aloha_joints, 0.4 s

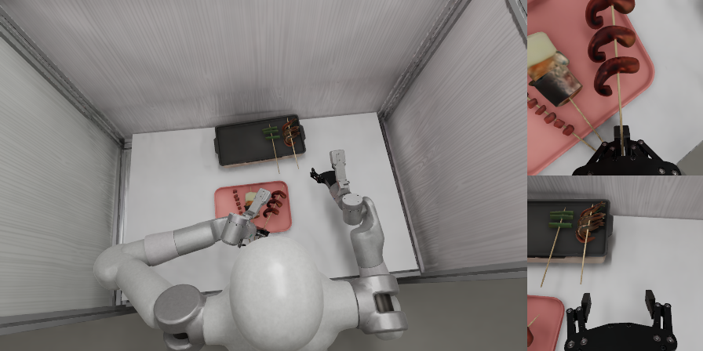R joints -9 19 -2 -125 29 61 -11, 452 -218 162, 77 13 -63, 16 -99 -1, 71. L joints -49 43 84 -123 -122 35 61, 259 25 83, 12 -33 -94, -49 -84 24, 3. Camera 48 27 1289, 33 -2 -94, -8 -100 -1
[-0.860, 0.743, 1.467, -2.153, -2.131, 0.615, 1.072, 0.05, -0.159, 0.338, -0.036, -2.181, 0.503, 1.069, -0.188, 1.00]

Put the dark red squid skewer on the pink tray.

[-0.799, 0.753, 1.531, -2.140, -1.997, 0.646, 0.978, 0.00, -0.159, 0.338, -0.036, -2.181, 0.503, 1.069, -0.188, 1.00]
